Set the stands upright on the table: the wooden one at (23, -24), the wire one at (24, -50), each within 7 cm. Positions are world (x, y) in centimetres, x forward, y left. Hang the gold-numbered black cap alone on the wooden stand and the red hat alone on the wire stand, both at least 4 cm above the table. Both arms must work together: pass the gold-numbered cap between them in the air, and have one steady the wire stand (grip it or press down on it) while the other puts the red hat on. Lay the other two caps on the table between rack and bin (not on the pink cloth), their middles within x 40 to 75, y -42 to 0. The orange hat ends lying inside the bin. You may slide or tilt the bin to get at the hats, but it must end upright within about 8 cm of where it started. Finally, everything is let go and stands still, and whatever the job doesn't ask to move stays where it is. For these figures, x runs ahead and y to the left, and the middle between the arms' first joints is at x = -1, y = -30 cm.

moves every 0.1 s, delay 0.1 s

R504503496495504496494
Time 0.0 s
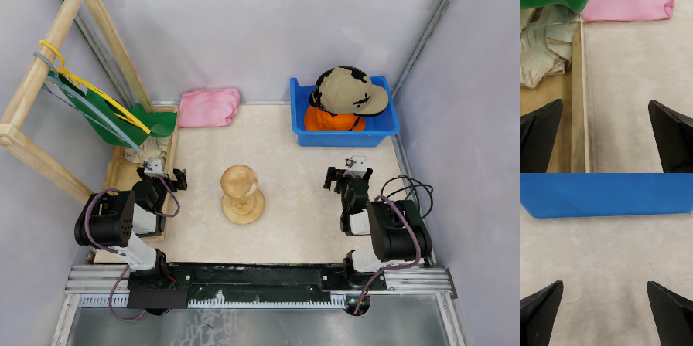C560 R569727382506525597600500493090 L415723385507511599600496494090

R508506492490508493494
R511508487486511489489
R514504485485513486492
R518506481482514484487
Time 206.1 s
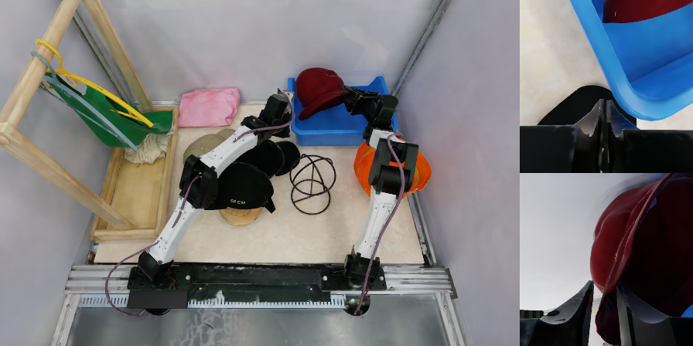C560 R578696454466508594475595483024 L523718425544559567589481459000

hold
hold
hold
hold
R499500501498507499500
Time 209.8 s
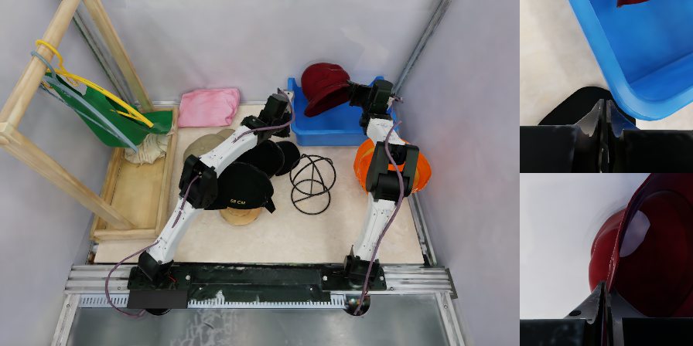C560 R581689457495527596477593472001 L523717425545559568589480458000

R496421491513494504499 L500502500
R495426490514494504499 L500502500
R497415489513493505499 L500502500
R497418490513493505499
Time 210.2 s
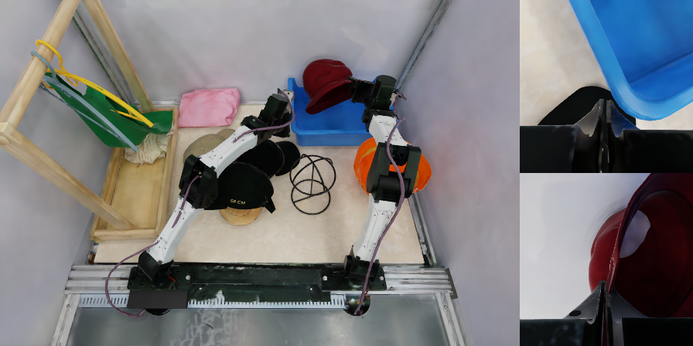C560 R582685457496528596477593472001 L523717425545559568589480458000

R496420490514493505499
R494429489514493505499
R494421487512492505499
R494423488512492505499 L500502500
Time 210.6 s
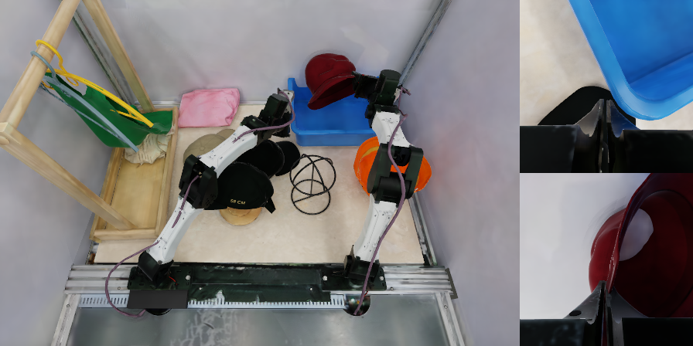C560 R583679457497527596477594473001 L523717425545559568589480458000

R493422488513492505499 L500503500
R493430488513492505499 L500503500
R491440487512492505499 L500503500
R490441488512492505499 L500503500
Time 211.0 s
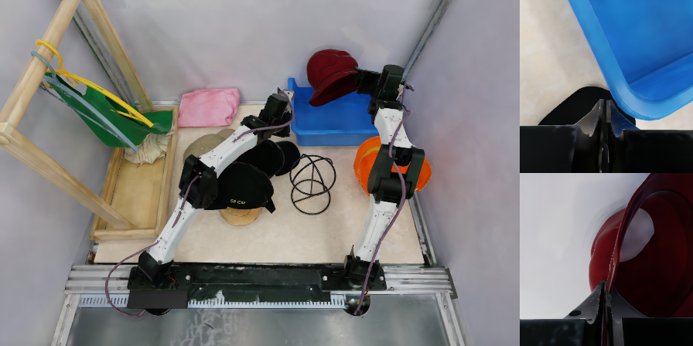C560 R584675457497527596477594473001 L523717425545559568589480458000

R491438488513492505499 L500503500
R491440489513492505499 L500503500
R490448490511492504499 L500503500
R489467493507493503499 L500503500
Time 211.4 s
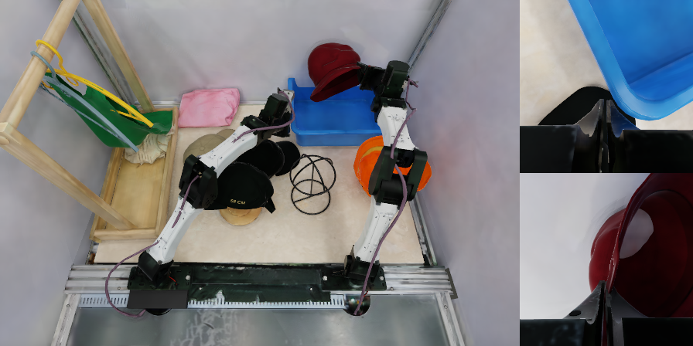C560 R585665455496521598476595479001 L523717425545559568589480458000

R489491498503494503499 L500503500
R492510502499496502499 L500503500
R496519504497498501499 L500503500
R499519505497500500499 L500503500
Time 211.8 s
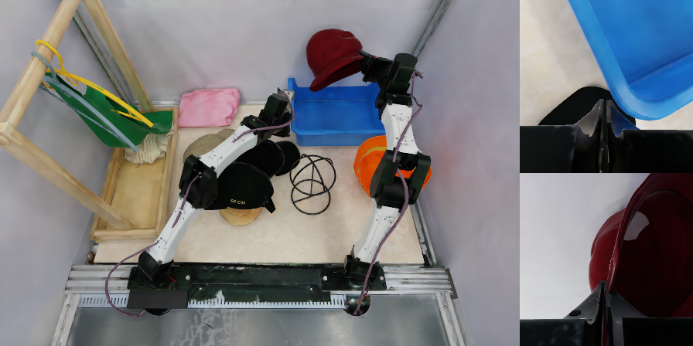C560 R582655453490513599475596485001 L523717425545559568589480458000

R501519505497501500499 L500503500
R502519505497501500499 L500502500
R503518505497501500499 L500502500
R503515504497501500499 L500502500
